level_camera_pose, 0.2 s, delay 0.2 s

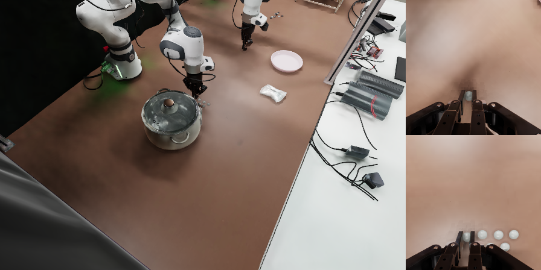R -35 833 787, 0 100 0, 83 0 -55, 15. L 261 831 1180, 1 100 0, 24 0 -97, 14. Camera 855, 0 84 54, 100 0 0
R491708447500600500583500445015 L565708545501600500524500403014

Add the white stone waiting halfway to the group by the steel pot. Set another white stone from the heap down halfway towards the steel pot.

R491709447500600500583500445030 L565709545500600500524500403028
